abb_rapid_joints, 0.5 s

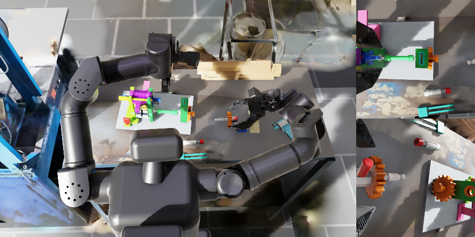R joints 63 -112 -29 -76 -61 -31 66, 420 -325 45, 0 75 -67, 100 2 3, 93. L joints -124 6 -99 -83 34 68 -85, 456 -32 247, -1 1 -100, -99 12 1, 33. Camera -323 -65 1276, 52 -1 -85, -2 -100 0
T_ROB_R: MoveAbsJ [63.4,-111.7,-29.2,-76.4,-61.3,-31.5,65.9], vmax, fine, tool0;
T_ROB_R: g_MoveTo 93.0;
T_ROB_L: MoveAbsJ [-124.5,5.7,-99.5,-83.2,34.1,67.8,-85.2], vmax, fine, tool0;
T_ROB_L: g_MoveTo 32.8;

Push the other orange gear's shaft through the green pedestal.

T_ROB_R: MoveAbsJ [64.7,-112.9,-29.1,-77.3,-60.9,-31.4,63.3], vmax, fine, tool0;
T_ROB_R: g_MoveTo 93.5;
T_ROB_L: g_MoveTo 34.2;
